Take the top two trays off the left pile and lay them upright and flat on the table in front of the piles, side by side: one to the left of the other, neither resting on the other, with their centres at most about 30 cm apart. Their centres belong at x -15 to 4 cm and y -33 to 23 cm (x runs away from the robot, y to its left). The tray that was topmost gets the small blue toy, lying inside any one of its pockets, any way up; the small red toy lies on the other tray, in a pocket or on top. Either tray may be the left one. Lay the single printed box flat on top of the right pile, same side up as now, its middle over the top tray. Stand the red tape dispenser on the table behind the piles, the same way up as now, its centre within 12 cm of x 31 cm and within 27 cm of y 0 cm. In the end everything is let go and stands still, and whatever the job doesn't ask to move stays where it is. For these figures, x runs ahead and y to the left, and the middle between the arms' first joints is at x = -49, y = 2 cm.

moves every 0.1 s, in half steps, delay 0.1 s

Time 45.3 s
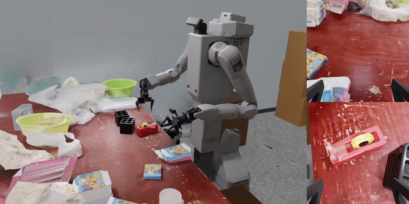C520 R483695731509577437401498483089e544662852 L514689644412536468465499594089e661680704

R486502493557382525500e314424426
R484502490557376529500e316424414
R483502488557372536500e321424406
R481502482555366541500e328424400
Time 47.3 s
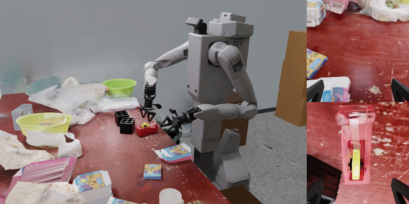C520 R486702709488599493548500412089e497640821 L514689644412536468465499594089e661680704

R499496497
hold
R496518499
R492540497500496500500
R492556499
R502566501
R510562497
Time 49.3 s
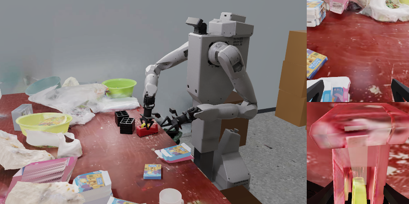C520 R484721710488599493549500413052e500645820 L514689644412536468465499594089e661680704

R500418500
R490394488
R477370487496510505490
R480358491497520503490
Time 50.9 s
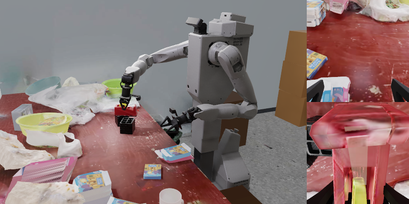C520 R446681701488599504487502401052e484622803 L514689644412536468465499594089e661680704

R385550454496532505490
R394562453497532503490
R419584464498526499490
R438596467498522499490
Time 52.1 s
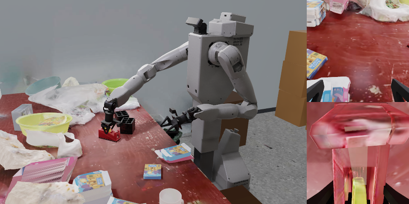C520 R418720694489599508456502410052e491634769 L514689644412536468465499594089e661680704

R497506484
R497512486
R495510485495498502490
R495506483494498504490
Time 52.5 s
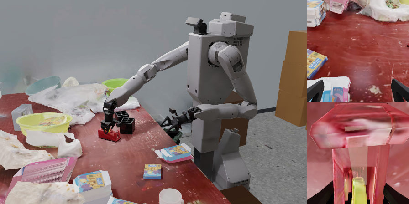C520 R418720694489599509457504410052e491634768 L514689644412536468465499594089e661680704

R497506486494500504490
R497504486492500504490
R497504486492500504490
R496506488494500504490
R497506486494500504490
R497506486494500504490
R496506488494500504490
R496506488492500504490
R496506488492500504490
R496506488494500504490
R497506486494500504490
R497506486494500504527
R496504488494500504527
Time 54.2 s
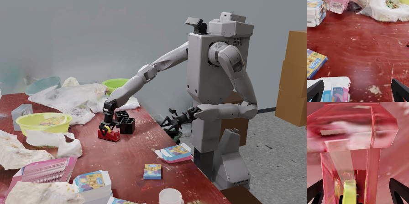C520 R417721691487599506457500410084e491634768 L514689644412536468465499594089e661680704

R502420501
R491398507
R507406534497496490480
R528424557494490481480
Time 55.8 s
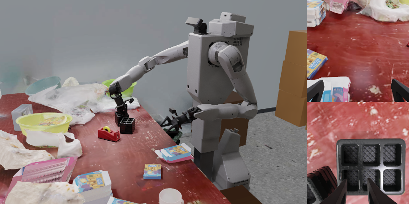C520 R447703729538592494483501402027e489628817 L514689644412536468465499594089e661680704

R494488500
R499496504
R501498504
R501498504
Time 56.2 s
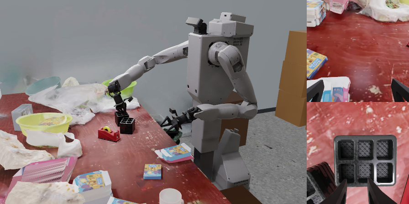C520 R446700728536593493482499402027e489628817 L514689644412536468465499594089e661680704

R501498504
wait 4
R500516500
R503534499
R505542498
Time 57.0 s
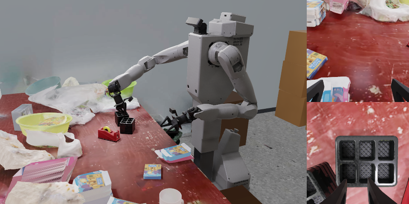C520 R446701728536593493483499401027e489628817 L514689644412536468465499594089e661680704

R506546500e498502487
R504534495e495496485
R498520495
R490506488
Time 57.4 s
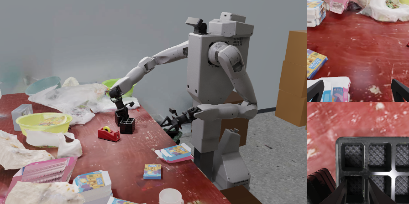C520 R448710730538593495483502401027e489629816 L514689644412536468465499594089e661680704

R493508489
R498508493500498500473
R499504496500498500473
R499500496500500500487
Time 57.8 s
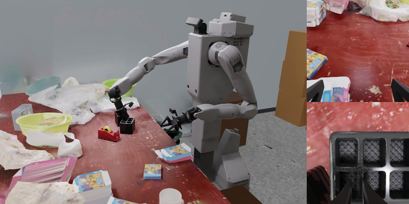C520 R446711729537593494483500401008e489629815 L514689644412536468465499594089e661680704

R499500496e495490496
R499500496e495490496
hold
R497500497
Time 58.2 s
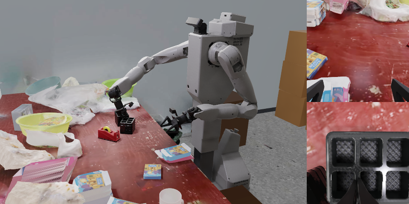C520 R446710729537593494484500401002e488628815 L514689644412536468465499594089e661680704

hold
hold
R499502496
R499502496
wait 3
R501476498
R502454501
R516438502500508500499
R523430502499520502499
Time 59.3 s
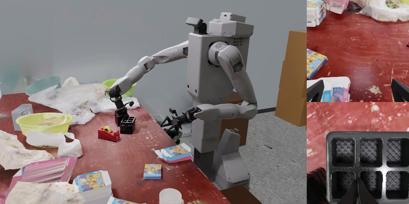C520 R448707728538592494483501401002e488627816 L514689644412536468465499594089e661680704

R559446508499536502499
R591466514500546500499
R608492518501550498499
R609516522503550497499
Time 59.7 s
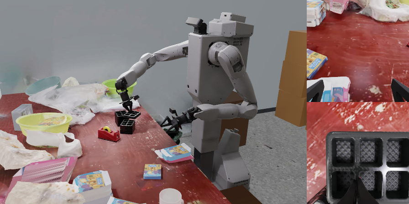C520 R460696726533593483457499410002e491624829 L514689644412536468465499594089e661680704

R605526517501552496499
R600532511501552498499
R593548512501552498499
R587558512501550496499
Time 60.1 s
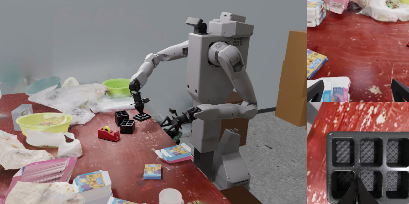C520 R479701727524593472426499433002e500627842 L514689644412536468465499594089e661680704

R559544513501530496499
R549560511501528496499
R537576503500538500499
R530580506501534498499e548556509
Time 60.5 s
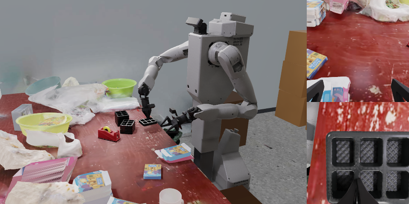C520 R488711728515593466411498454002e507634847 L514689644412536468465499594089e661680704

R538582512503520492499e542552502
R526560505502510494499
R508534501
R493512495
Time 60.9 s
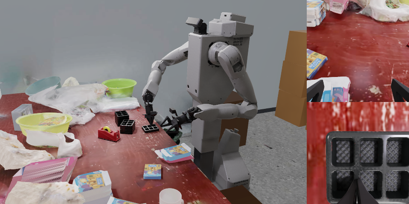C520 R495726730514593466406502466002e514642848 L514689644412536468465499594089e661680704

R493510495
R499512497
R501512498
R503508499
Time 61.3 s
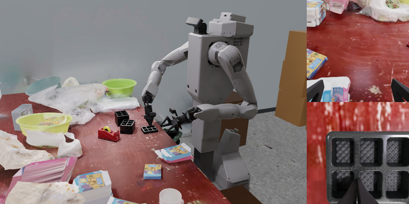C520 R493727729513593466406501467002e514643847 L514689644412536468465499594089e661680704

hold
hold
hold
R499502502500500500525
R499500502500500500525
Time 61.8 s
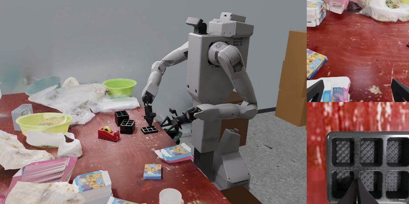C520 R493728729513593465406500467005e514643847 L514689644412536468465499594089e661680704

R500500500500500500518
hold
R498470499
R498442499
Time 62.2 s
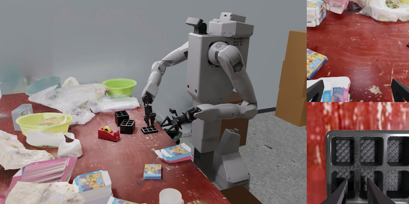C520 R493728729513593466406501467025e514643847 L514689644412536468465499594089e661680704

R476412496496510499500
R441392493493520502500
R405398491490530503500
R391414490491536501500
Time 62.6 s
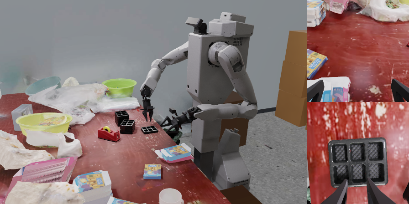C520 R487712727510592461403501476025e513640849 L514689644412536468465499594089e661680704

R385436488489540500500
R381452489489540500500
R393482485491534497500
R402500482492528497500
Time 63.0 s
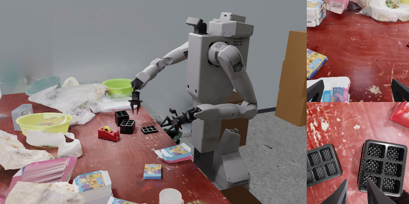C520 R462698725497588453400498504025e511639847 L514689644412536468465499594089e661680704

R437532486495518496500
R465550490497510497500
R491538495
R503516497e497498497
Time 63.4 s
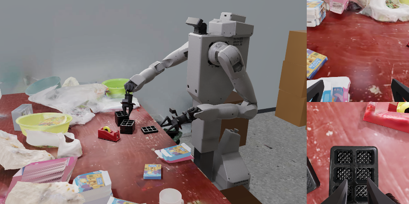C520 R449704724492587452401500516025e510643842 L514689644412536468465499594089e661680704

R503496497e495490502
R495486496
R492486499
R493490502
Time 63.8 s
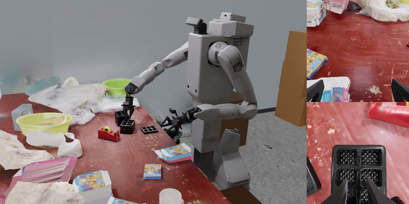C520 R451706723494587452401501516025e510644841 L514689644412536468465499594089e661680704

R497494501
R497496501
R498496499
R498496499
R498496499
R498496499
R498496499
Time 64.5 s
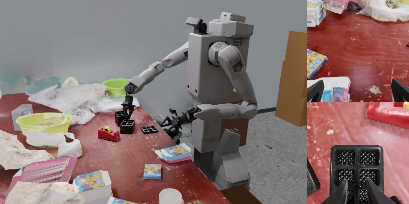C520 R450706723493587452401501516025e510644841 L514689644412536468465499594089e661680704

hold
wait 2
R502514501
R503530499
R501538498
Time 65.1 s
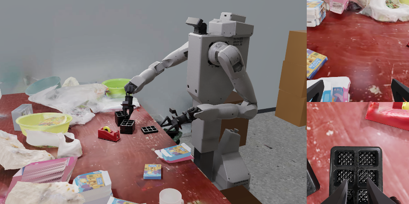C520 R450705722493587451401500516025e510644841 L514689644412536468465499594089e661680704

R502546501
R508538496
R506530496
R501522496e495496496
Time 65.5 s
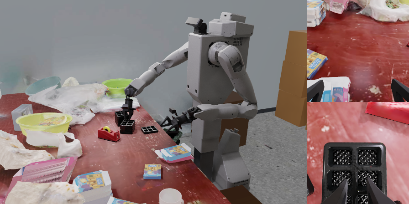C520 R450712723493587451401501516025e511645840 L514689644412536468465499594089e661680704

R501520498e492494497
R500510500500502500475
R497504501500502500475
R500504500502502501488
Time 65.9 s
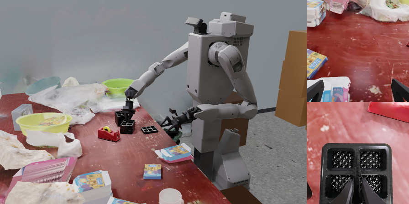C520 R450715722492587450401500516007e510645839 L514689644412536468465499594089e661680704

R502504501
R502504501e496494501
R502504501
hold
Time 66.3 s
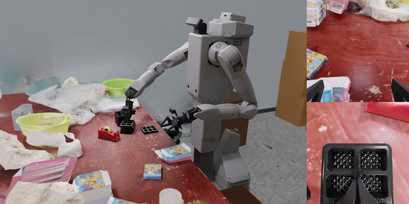C520 R450715722491587451401500517002e510645839 L514689644412536468465499594089e661680704

hold
R501504503
R501504503
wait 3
R502476501
R502452501
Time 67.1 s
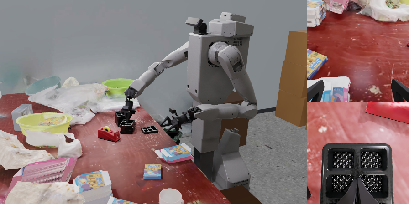C520 R450714722491587451401500517002e509644840 L514689644412536468465499594089e661680704

R510428512498492499499
R514410520497486501499
R531422556499482502499
R553444583501476503499
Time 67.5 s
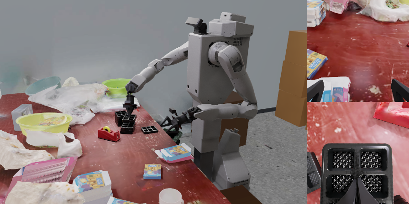C520 R454702725496587450401502510002e509638846 L514689644412536468465499594089e661680704

R571482602501470503499
R581514612502468501499e547434594
R576544606502468501499
R571562598502468501499
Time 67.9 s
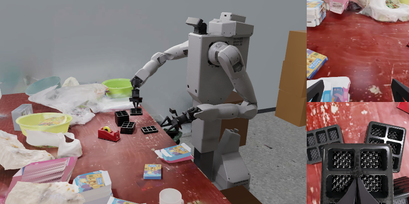C520 R468699742506586450401500489002e515627861 L514689644412536468465499594089e661680704

R554584573503472499499
R541600551501476498499
R520590522500484500499
R511572506501490498499
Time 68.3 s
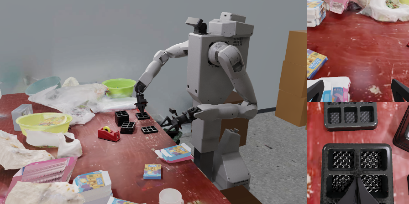C520 R478716757515587453404500470002e521624868 L514689644412536468465499594089e661680704

R505546493498494499499
R500526489e504526489
R498516493e505520491
R503520499
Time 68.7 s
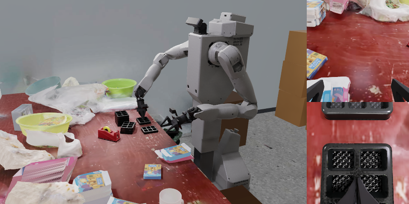C520 R478724757516587453406500467002e521629865 L514689644412536468465499594089e661680704

R510522497
R504516495
R500508494
R499502496
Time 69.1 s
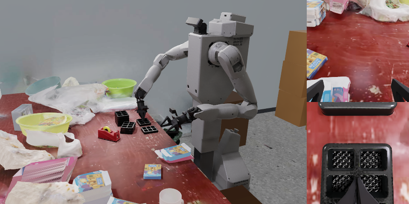C520 R479727757517587453406500467002e521630864 L514689644412536468465499594089e661680704

R499502496
R499502496
R499500496
R499500496
R499502496
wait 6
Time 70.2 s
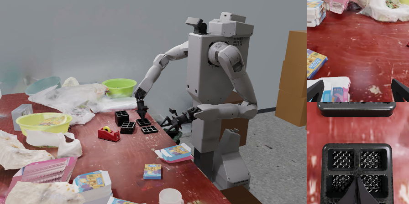C520 R479727757517587453406500467002e521631864 L514689644412536468465499594089e661680704

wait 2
R500500500500500500525
R500500500500500500525
R500500500500500500518
hold
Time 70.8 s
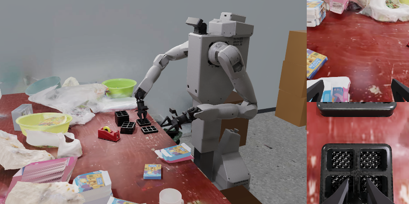C520 R479728757517587453406500467024e521631864 L514689644412536468465499594089e661680704

R500474500
R499450502
R495436526502500501505
R479432552502500501505
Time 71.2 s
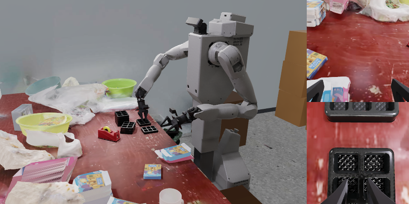C520 R481724756518587453406501466026e522629866 L514689644412536468465499594089e661680704

R470448594504498501509
R467462620505498504507
R467472633508498503510
R468478635508498503507
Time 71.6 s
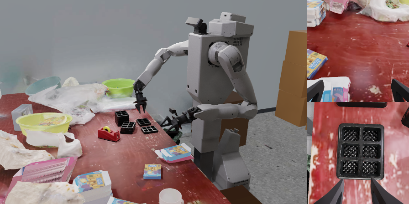C520 R476714772518587454407500464037e526618874 L514689644412536468465499594089e661680704

R465484632506498502510
R469488633506498502507
R469498633508498503505
R469502633506498502500
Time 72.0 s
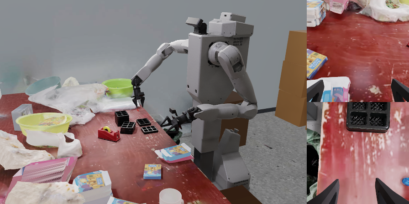C520 R469711797517589458408499461048e531608881 L514689644412536468465499594089e661680704

R473516626506498500500
R476526619
R485538582
R493546549
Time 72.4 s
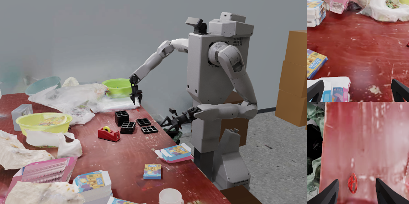C520 R463715821517590461408500460049e534605883 L514689644412536468465499594089e661680704

R500530517e503522497
R502512494e503516497
R506504494
R512506502
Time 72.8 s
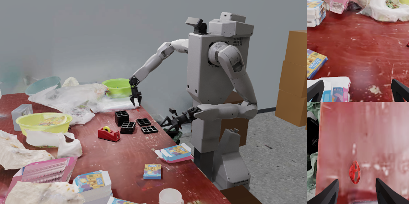C520 R462719825516591461408500461049e534607883 L514689644412536468465499594089e661680704

R508502503
hold
hold
hold
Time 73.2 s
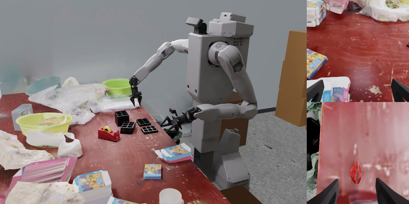C520 R463720825517591461408500461049e534607883 L514689644412536468465499594089e661680704

R505508493
R509516488502502501500
R507522492
R506526494
R501530496
R498534499
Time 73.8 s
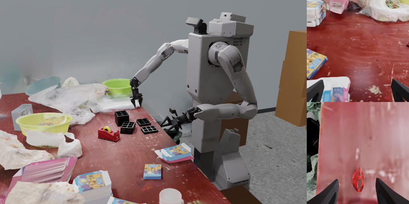C520 R464723823517591462408501461049e534609882 L514689644412536468465499594089e661680704

R500530500
R501524498
R499520497
R496520499
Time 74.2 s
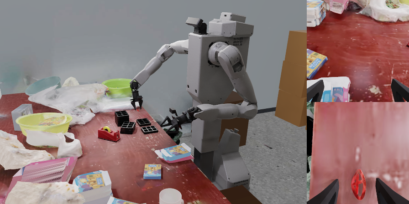C520 R465728824517591462408501461049e533612881 L514689644412536468465499594089e661680704

R498514499
R501508498
R501504498
R503506499
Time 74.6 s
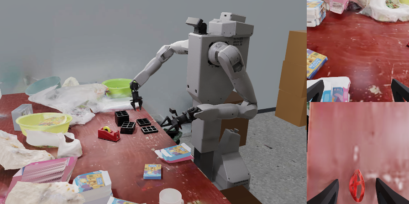C520 R464730824517591462408501461049e533613880 L514689644412536468465499594089e661680704

R501504498
R501504498
R500506500
R501504498
R501504498
R500506500
R500504500
R501504498
R501504498
R501504498499502502495
R501504498499502502495
R500504500499502502492
R498504499499502502492
R496504499499502502492
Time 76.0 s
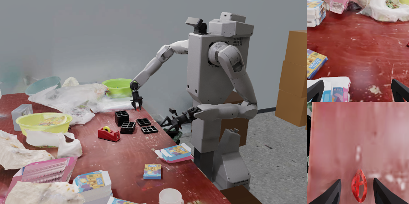C520 R465730824518591462408501461040e533613880 L514689644412536468465499594089e661680704

R492504497499502504492
R491504495499502504492
R491504495499502504492
R489504494499502504492
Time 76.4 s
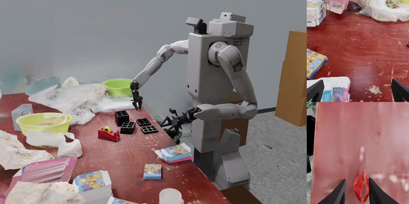C520 R466730824519591462408502460028e533613881 L514689644412536468465499594089e661680704

R488504493498504506492
R488504493498504506492
R486504493498504506492
R486504493498504506492
